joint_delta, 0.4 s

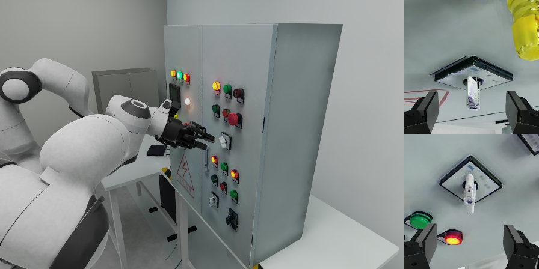R joints 88 -48 -46 -138 -98 101 0, 536 -149 477, 82 -37 -43, 5 -71 70, 56. L joints -5 -10 6 -137 -81 146 4, 585 194 333, 62 -55 -56, 0 -71 71, 56. Camera 106 -818 835, 48 79 -38, 85 -52 0

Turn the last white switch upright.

R525557452543486520528501 L500500500500500500500499
